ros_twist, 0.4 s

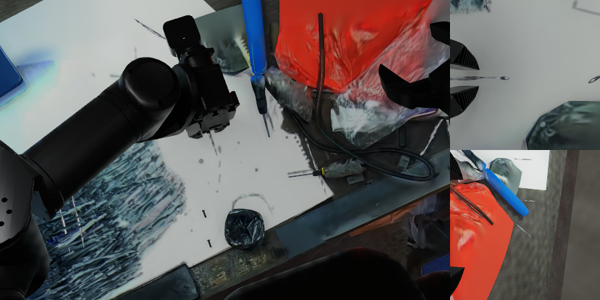R 374 -335 183, 79 21 -57, 27 -96 1, 94. L 417 -40 13, 0 0 -100, -7 -100 0, 20. Camera 141 44 1071, 21 -9 -97, -39 -92 0

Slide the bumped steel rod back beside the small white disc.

right_twist: {linear: {x: 0.000, y: 0.000, z: 0.000}, angular: {x: 0.00, y: 0.00, z: 0.00}}
right_gripper: {position: 0.094}
left_twist: {linear: {x: -0.023, y: 0.004, z: 0.137}, angular: {x: 0.00, y: 0.00, z: 0.00}}
left_gripper: {position: 0.023}
